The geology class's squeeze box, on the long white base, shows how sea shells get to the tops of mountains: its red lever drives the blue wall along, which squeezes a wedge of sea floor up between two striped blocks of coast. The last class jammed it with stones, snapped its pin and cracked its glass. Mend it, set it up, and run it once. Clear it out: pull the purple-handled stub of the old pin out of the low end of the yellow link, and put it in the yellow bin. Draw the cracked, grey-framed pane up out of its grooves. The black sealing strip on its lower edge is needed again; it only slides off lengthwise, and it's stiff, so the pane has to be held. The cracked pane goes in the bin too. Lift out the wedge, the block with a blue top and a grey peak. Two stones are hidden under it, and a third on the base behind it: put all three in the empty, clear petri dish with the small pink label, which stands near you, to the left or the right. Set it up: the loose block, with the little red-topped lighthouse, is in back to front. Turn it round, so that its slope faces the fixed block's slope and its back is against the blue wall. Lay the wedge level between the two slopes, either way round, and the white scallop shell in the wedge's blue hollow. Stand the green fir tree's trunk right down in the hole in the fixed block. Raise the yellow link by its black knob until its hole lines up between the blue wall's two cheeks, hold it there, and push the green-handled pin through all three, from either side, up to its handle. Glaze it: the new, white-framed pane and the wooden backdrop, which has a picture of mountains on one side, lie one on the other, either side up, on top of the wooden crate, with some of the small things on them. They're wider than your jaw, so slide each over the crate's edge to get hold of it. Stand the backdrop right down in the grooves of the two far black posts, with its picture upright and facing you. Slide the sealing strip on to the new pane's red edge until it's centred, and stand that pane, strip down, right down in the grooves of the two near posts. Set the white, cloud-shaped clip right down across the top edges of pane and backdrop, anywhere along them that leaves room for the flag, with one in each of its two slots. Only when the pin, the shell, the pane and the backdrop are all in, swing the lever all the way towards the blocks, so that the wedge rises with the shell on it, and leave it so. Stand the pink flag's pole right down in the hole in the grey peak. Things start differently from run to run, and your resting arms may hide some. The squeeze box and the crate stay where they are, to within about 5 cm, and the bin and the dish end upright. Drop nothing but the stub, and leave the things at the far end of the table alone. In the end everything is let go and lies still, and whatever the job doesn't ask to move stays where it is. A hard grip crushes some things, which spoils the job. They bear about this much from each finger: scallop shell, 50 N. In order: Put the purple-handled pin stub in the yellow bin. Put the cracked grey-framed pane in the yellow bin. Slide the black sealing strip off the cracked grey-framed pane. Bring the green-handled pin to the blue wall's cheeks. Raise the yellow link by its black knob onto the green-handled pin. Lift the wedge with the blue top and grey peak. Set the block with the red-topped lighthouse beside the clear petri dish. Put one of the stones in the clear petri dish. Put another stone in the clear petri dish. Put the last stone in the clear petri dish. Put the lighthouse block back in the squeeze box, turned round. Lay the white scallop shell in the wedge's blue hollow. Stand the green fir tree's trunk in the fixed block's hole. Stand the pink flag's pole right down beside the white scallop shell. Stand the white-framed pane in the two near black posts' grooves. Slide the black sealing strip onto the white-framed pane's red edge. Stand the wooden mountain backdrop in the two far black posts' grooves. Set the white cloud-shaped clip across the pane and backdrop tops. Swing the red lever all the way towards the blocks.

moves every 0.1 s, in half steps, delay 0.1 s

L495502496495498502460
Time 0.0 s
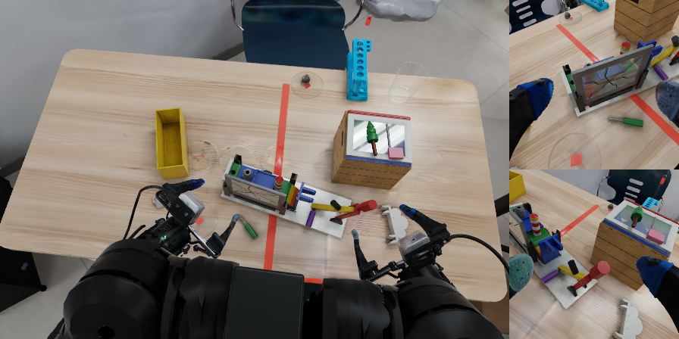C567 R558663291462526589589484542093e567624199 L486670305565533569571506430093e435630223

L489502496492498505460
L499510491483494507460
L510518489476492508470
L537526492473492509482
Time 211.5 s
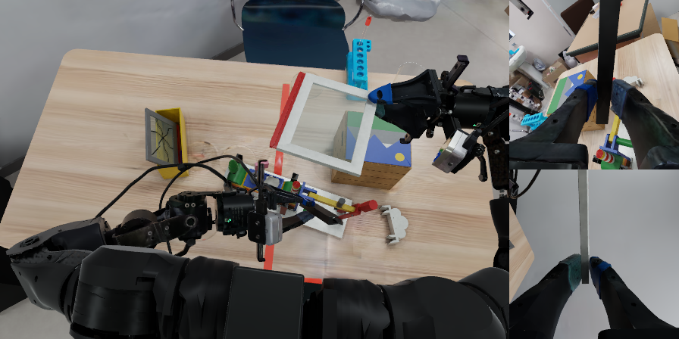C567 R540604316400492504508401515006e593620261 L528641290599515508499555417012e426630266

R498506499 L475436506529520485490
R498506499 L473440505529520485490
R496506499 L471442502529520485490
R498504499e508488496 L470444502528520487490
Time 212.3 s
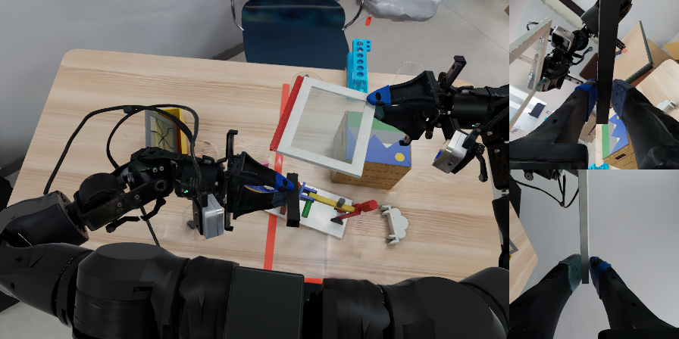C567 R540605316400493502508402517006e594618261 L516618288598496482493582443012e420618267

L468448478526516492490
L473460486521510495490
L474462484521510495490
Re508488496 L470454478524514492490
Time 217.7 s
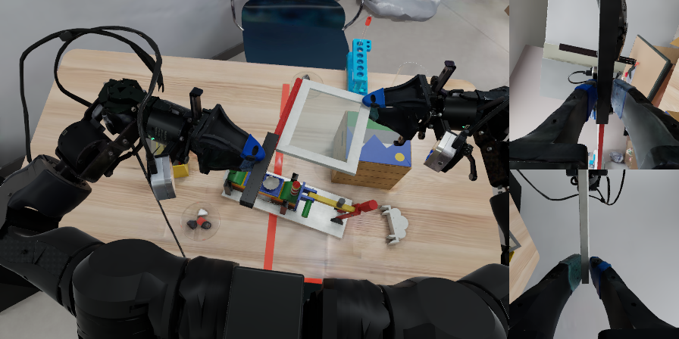C567 R540611318400492503508402517006e594617263 L506603293591498458494598482012e423618276

hold
hold
R501498498500502500495 L501502503
R501496496 L502502505
R499492491 L503502510
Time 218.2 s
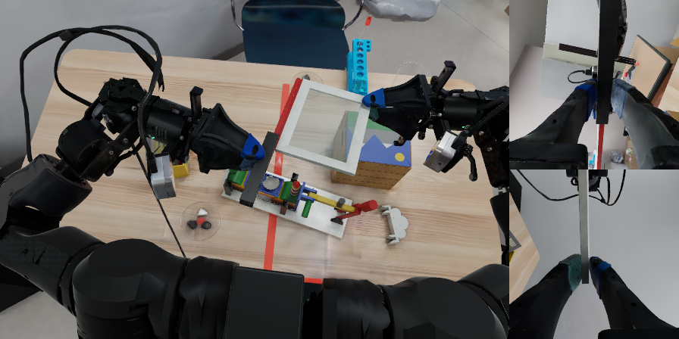C567 R540610318400493503508402517006e594617263 L506603294591498458494598482012e423618277

R498492489 L504502512
R499494491 L503502510
R499494491 L503502510
R496494488 L504502512
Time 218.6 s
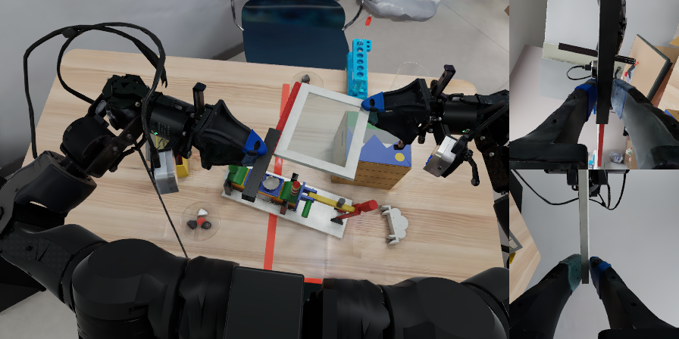C567 R539610316400493504507402518006e595616261 L507604295591498458494598482012e425619278

R498494489 L504500512
R497492490 L504500512
R498492489 L505500515e504492512
R498492489 L504500512e502490511
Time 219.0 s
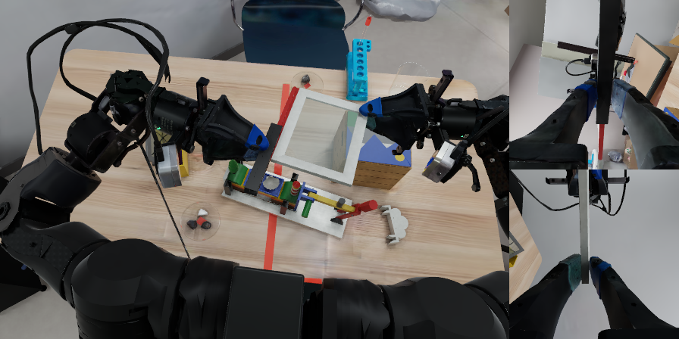C567 R538610314400493503507402519006e596616259 L507604297591498458493598482012e426620280

R498490489 L504500512
R496490488 L505500515
R498490489 L505502515
R498492489e508486490 L505500515
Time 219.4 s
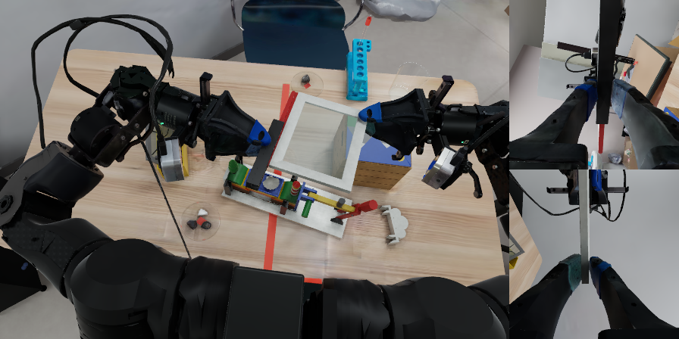C567 R538610312400493504508402519006e597615257 L508605299590498457493598482012e427619282

R497490486e509486488 L505500515
R495494485 L505502515
R493494485 L505506517
R493494485 L506506519
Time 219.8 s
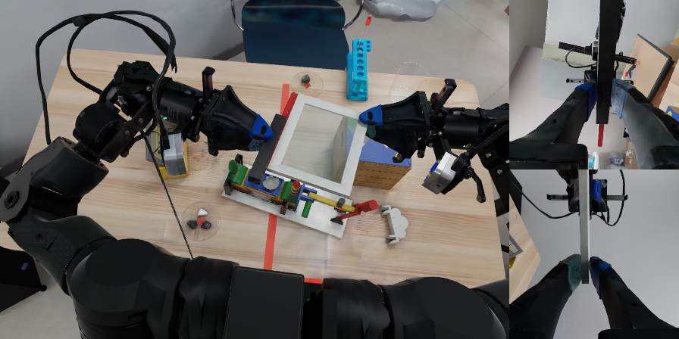C567 R537609310400493505507402517006e598613255 L509605301590497457494598482012e428619283

R497494486 L505504515e503490510
R497492486 L505504515e503490510
R495492485 L505504517
R495494490 L502502511
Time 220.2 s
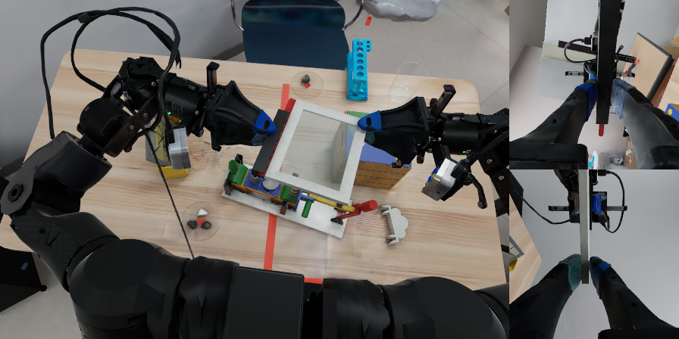C567 R536609308400493505507402518006e599612253 L510605304590497457494598482012e429619285

R497494490 L502502511
R498494493 L503502510
R498494493 L503502510
R499496496 L502500507
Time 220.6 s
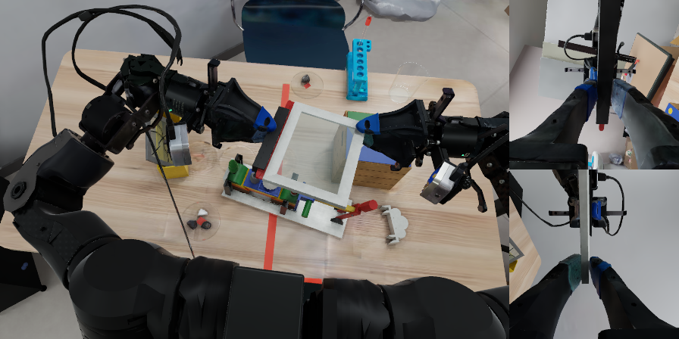C567 R536608307400493505507402518006e599611252 L510606305590497457494598482012e430619286

R499496496 L502500507
R499496496 L502502507
R499496496 L502502505
R499496496 L501500504
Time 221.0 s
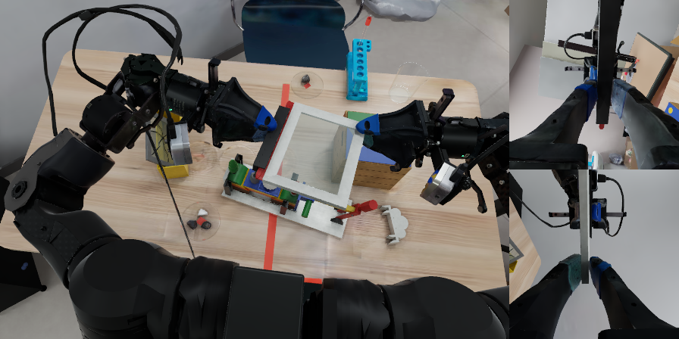C567 R536608306400493504508402518006e599611252 L510606305590498457494598482012e430619286

R499498497
hold
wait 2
L500500500500500500515
L500500500500500500515
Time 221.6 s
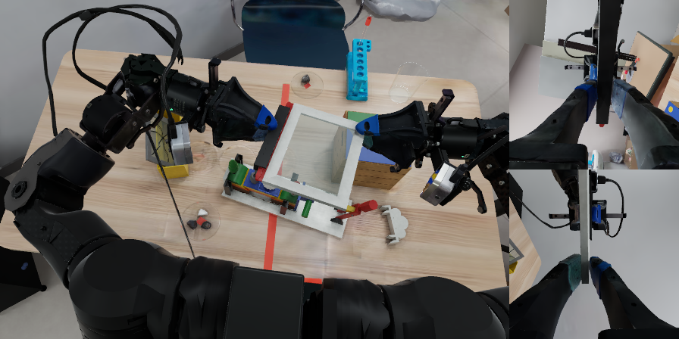C567 R536608306400493504508402518006e599611251 L510606306591498458494598482014e430619286

L501500498500502500511
R502498505 L499500496
R502498505 L499500496
R502498505 L499500496
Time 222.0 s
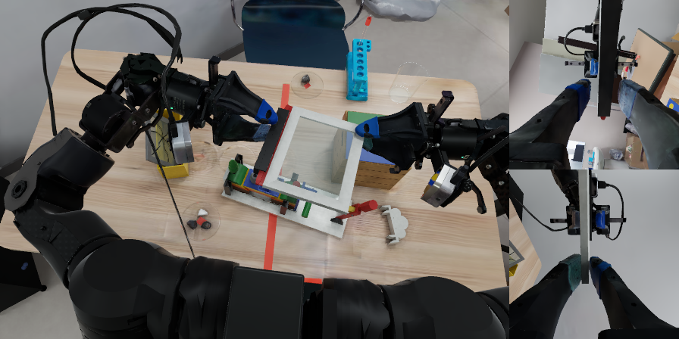C567 R535608305400493502508402518006e599611251 L510606306591498459494598482026e430619286

R503498503
L485500505
L472500511
L472500518
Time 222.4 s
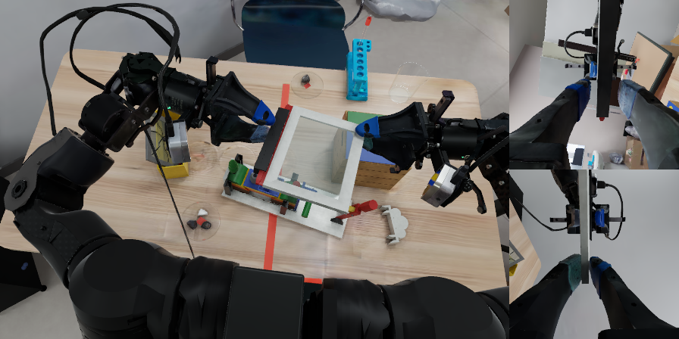C567 R535608305400493503508402518006e599611251 L509606306590497456494598482026e430619286

L481500512
L484500509
L482500508
L483500511
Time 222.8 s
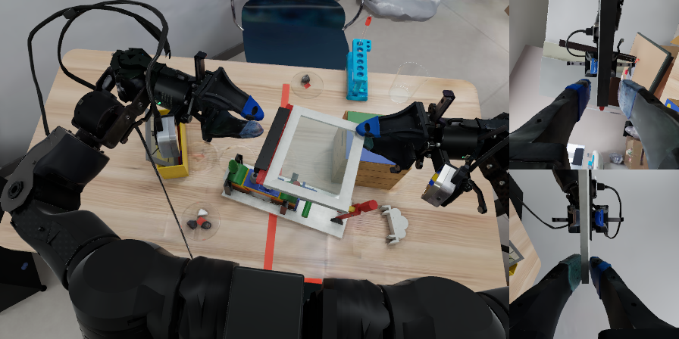C567 R536608305400493503508402518006e599611251 L505606308590497456494598482026e429618286

L483500511
L484500509
L484500509e489484496
L487500508e491484497
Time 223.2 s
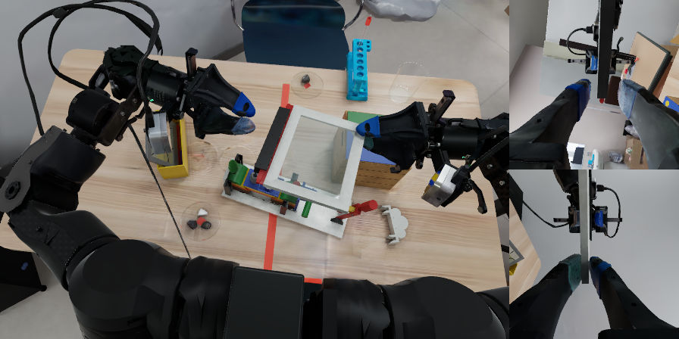C567 R536608305400493503508402518006e599611251 L503606309590497457494598482026e429617286

L492500505
L497500503
hold
hold
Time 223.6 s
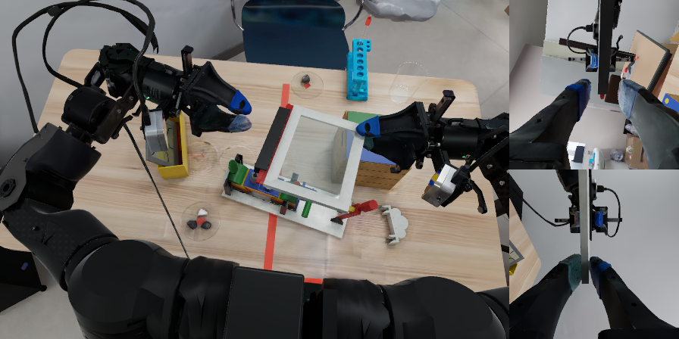C567 R536608305400493503508402518006e599611251 L502606310590498457494598482026e428615285

L497502503494496498500
L498504506489492496500
L498510512481486495500
L497514514473482492500
L495516519472480490500
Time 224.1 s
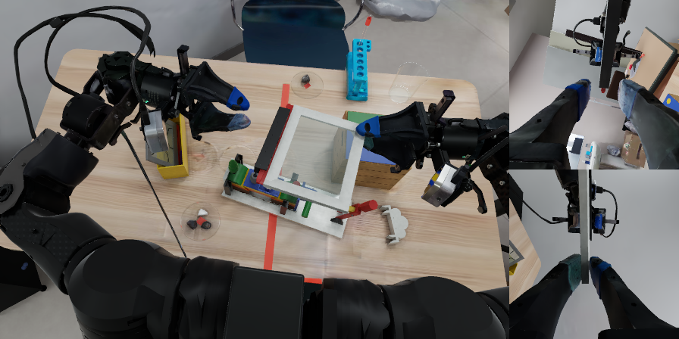C567 R536608305400493503508402518006e599611251 L501606312593490464500596472026e427616283

L495518519470480489500
L497518520467478490500
L495518519469478491500
R496506501496504499495 L494520517469478491500
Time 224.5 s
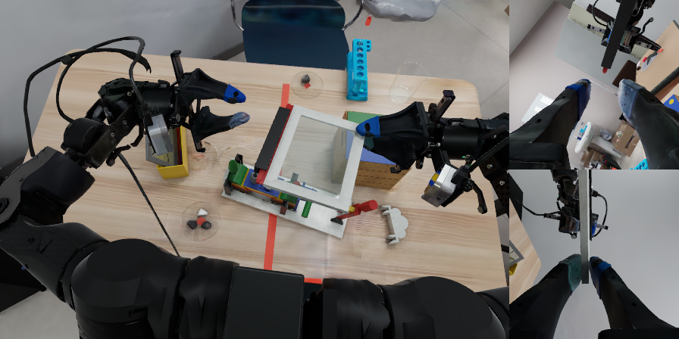C567 R536608305400493503508402518006e599611251 L500608317596476482513587453026e424618278

R491512501491506497495 L491522518469478493500
R486522497482510491495 L489536513468480495500
R482528498477514487495 L484544509467480497500
R477536494474514484495 L478554507464480500500
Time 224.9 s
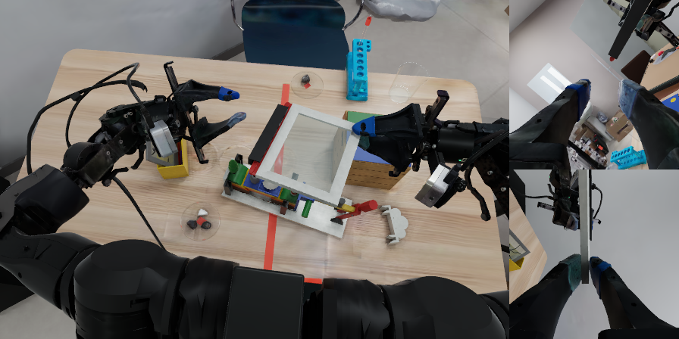C567 R534610307401497511505403524006e600610249 L498613321595469504527574438026e422619273

R475538493471514485495 L477560504465480502500
R473542492469516485495 L477562504465480502500
R474544490469516485495 L475560504464480500500
R474544489469514485495 L475560504464478500500
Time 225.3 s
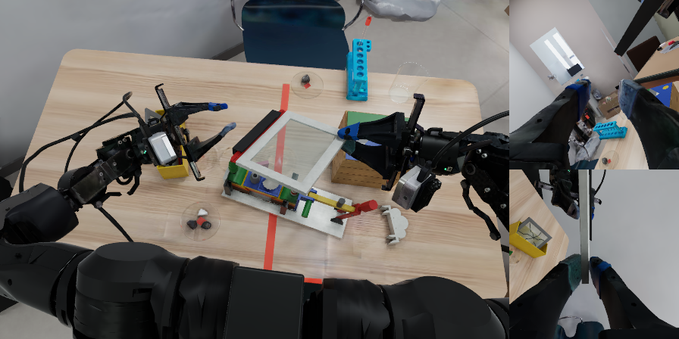C567 R531616308404512525500409541006e601607245 L493623323593472525537557427026e419617267

R474542490469516487495 L476562502465478502500
R472540490469516487495 L474564495465480502500
R472540488471514485495 L472568490464482504500
R474538489473512486495 L470570483466484505500
